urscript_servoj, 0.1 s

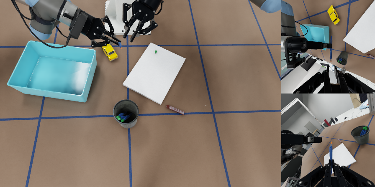R joints 26 -72 104 -17 101 61, 362 -46 228, 21 84 -49, 55 -52 -65, 9. L joints -20 -122 -119 -115 -76 106, 406 0 305, 55 -52 -66, 21 84 -49, 24. Camera 847 -9 802, -41 7 -91, 6 100 5
servoj([0.4465, -1.2586, 1.8068, -0.2965, 1.7618, 1.0569]) # right
rq_move(228) # right
servoj([-0.3442, -2.1208, -2.0853, -2.0095, -1.3301, 1.8468]) # left
rq_move(185) # left

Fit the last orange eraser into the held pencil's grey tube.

rq_move(254) # right
servoj([-0.3412, -2.1175, -2.0829, -2.0115, -1.3293, 1.8521]) # left
rq_move(184) # left
